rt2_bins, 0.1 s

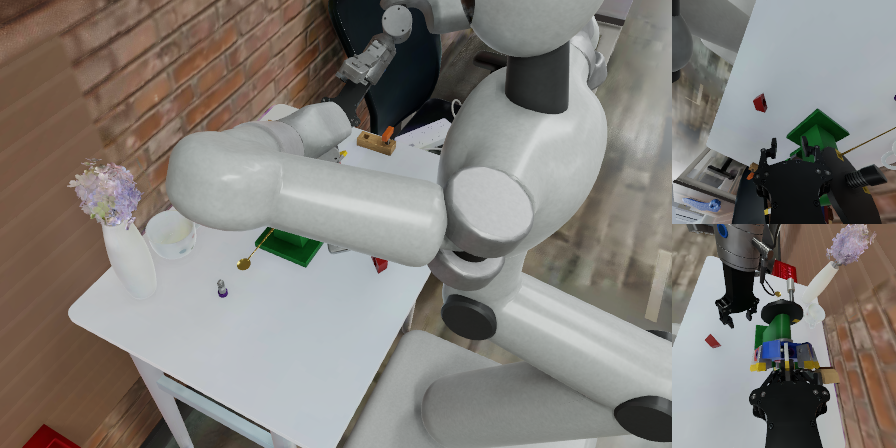R 396 -120 222, 25 70 -67, 93 1 36, 7. L 304 11 130, -2 -22 -97, 77 62 -16, 47. Camera -76 710 983, 32 -60 -73, -88 -47 0

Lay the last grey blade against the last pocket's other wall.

0 127 128 127 128 128 128 255 128 128 128 128 128 128 80
